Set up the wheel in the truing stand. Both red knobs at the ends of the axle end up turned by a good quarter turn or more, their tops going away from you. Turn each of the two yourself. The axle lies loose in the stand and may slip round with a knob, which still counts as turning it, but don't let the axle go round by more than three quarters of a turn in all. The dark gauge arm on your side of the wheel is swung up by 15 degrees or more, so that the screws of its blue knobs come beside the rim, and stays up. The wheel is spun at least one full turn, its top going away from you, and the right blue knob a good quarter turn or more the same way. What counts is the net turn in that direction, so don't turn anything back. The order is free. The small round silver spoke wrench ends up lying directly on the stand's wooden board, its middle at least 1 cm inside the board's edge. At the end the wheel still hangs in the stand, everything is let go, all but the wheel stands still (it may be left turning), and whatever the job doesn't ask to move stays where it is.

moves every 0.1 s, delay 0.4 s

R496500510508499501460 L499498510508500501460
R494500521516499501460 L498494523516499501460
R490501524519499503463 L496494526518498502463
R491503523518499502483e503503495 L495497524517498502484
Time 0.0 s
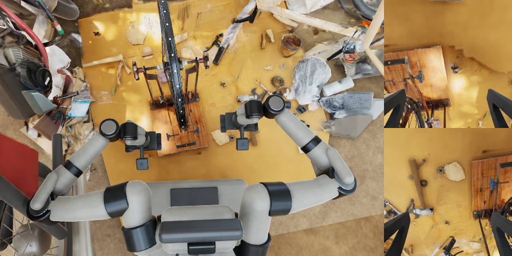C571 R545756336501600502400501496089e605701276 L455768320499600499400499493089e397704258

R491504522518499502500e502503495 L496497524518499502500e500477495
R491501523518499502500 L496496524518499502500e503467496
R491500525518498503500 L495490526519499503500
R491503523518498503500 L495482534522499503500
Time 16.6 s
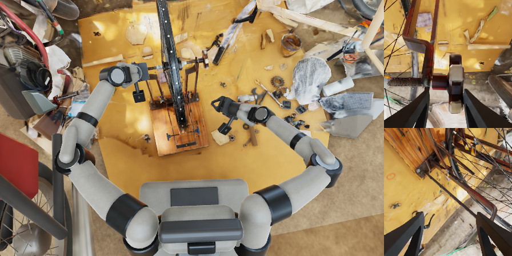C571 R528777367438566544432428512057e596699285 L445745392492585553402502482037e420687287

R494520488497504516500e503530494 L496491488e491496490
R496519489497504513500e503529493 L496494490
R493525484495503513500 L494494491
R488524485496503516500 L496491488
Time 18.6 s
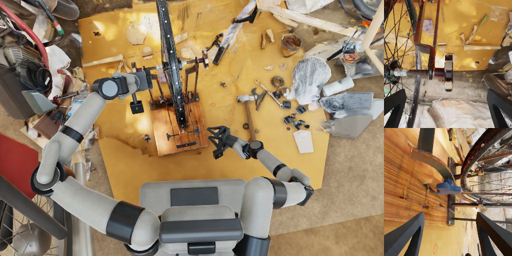C571 R521810351417531545487409540057e592742273 L447734376492585552402502482089e412678274

R500499502e498510491 L496500499
R501497503e499508491 L496500499
R498501498 L496500500
R496502496 L497499500
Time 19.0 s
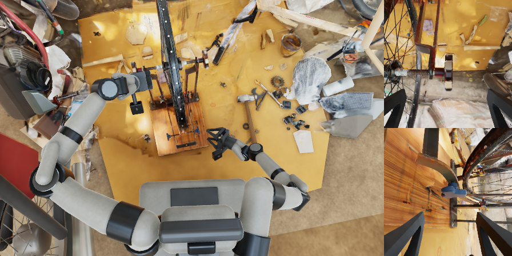C571 R519813348416530544490410542057e591747270 L447734375492585552402502482089e412677274

R498501498
hold
hold
R500499502
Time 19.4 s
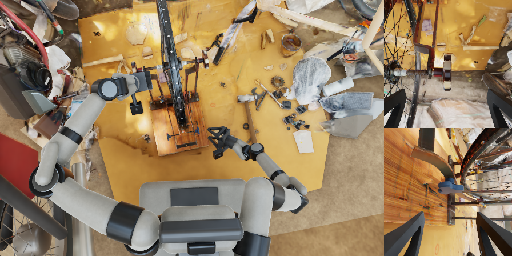C571 R520812349416529545491409541057e590748269 L446734375491585552402501481089e412677273

hold
hold
hold
hold
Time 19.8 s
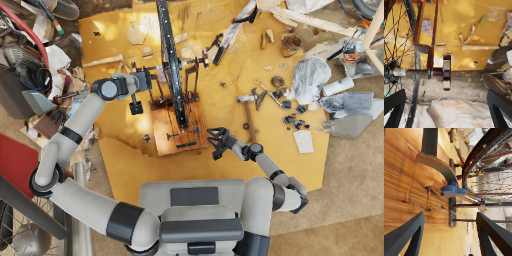C571 R520812349416529545491409541057e590749269 L446733375491585552402501481089e412677273

R488504506
R475508513
R469508515
R474504515e477519503
R482504513e480517500
R488505506
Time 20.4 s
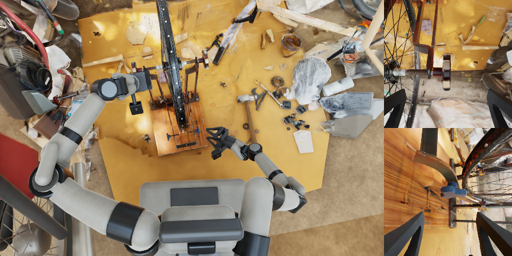C571 R516815350416530545490410542057e587751270 L446733375491585552402501481089e412677273

R489507498
R496504499499500500473
R499502499499500500473e498503497
R500501499499500500485
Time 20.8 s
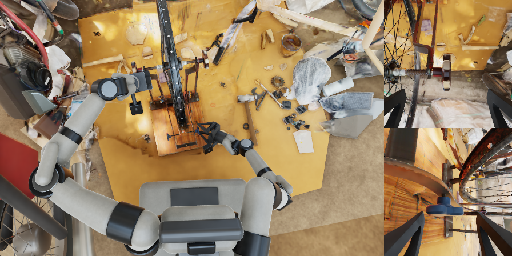C571 R508815356416528546491409540057e579756271 L446733375491585552402501481089e412677273

R500502498499500500492
R500502498499500500492
R500502498499500500492
R499499498491500498490
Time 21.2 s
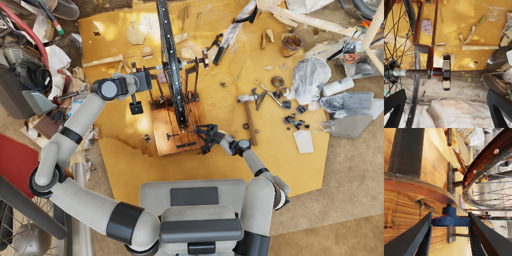C571 R507816356416529545491409541038e578757271 L446733375491585552402501481089e412677273

R499495498483501497490
R498490500481500497490
R498487499481499498490
R496482500482499499490
R496481501482499499490
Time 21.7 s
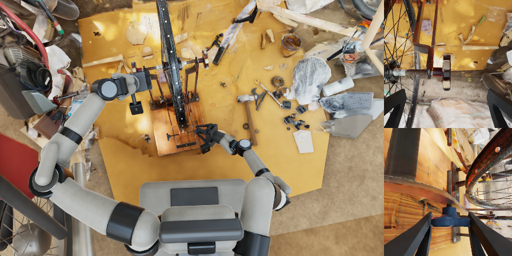C571 R507816356418537543489416553038e580756271 L446733375491585552402501481089e412677273

R496482501482499500490
R496481501482499500490
R495481502482500499490
R495481503482500499490
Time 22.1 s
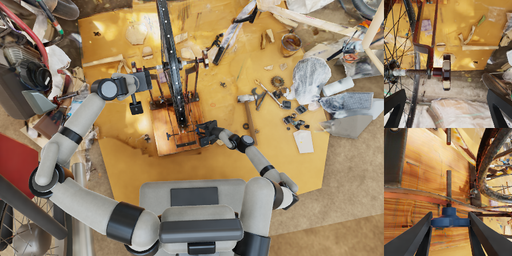C571 R507814356421553530485436575038e584751273 L446733375491585552402501481089e412677273

R495481503482499499490
R495480503482499499490
R495481504482499499490
R495482504481499499490
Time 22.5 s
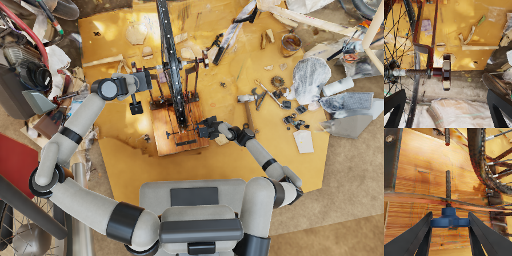C571 R507811355424563514483460590038e586746277 L446733375491585552402501481089e412677273

R496482504481500499490
R495480505482500499490
R495481505481500499490
R495481505481499499490
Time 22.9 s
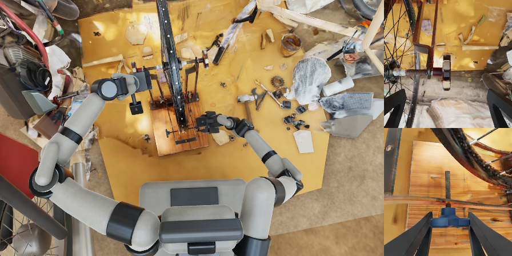C571 R507807356427568495482488598038e584742283 L446733375491585552402501481089e412677273

R494479506481499499490
R494478507481500499490
R496483506489500500520
R496489504498499502520
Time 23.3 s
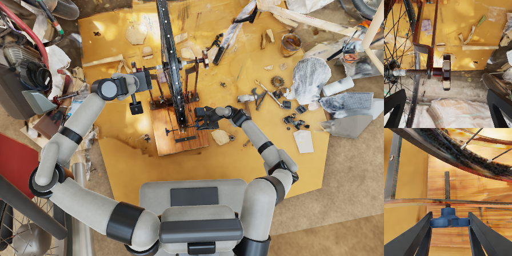C571 R507804356431568476483517597038e579739290 L446733375491585552402501481089e412677273

R498498502501500501515
hold
R500503500509500502500e510497495
R500503501517500503500e518500487
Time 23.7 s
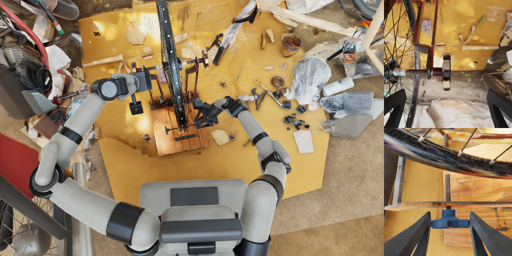C571 R506800357432565465483533593055e574736295 L446733375491585552402501481089e412677273

R502503505522502502500
R503503505522502503500
R503503505521502503500
R503503504521502503500
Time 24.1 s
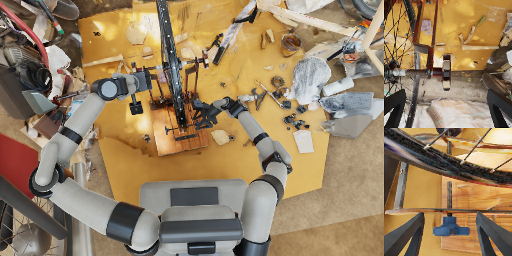C571 R504800356431565470479522595057e577736293 L446733375491585552402501481089e412677273

R502502504521502503500
R502501504521502503500
R501501504521502503500
R501500503522502503500
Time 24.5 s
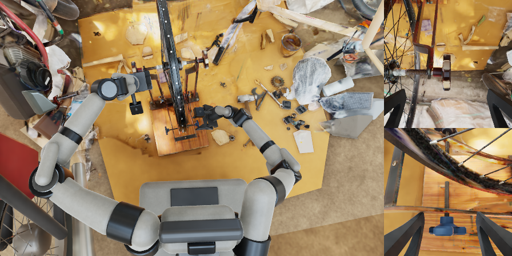C571 R505800357426567489480493598057e584738287 L446733375491585552402501481089e412677273

R501499503522501504500
R501499504521501504500
R501499505521502504500
R501495506522502505500
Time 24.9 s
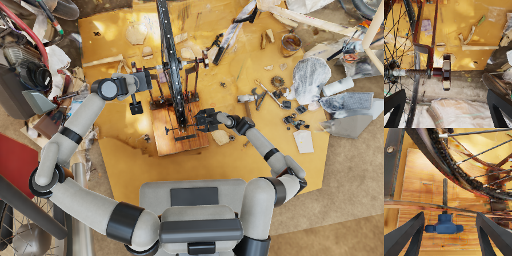C571 R505800358423564509481464591057e587740281 L446733375491585552402501481089e412677273

R501495504513502504500
R501496503505502502500
R501494505503502502500
R501494506503502502500
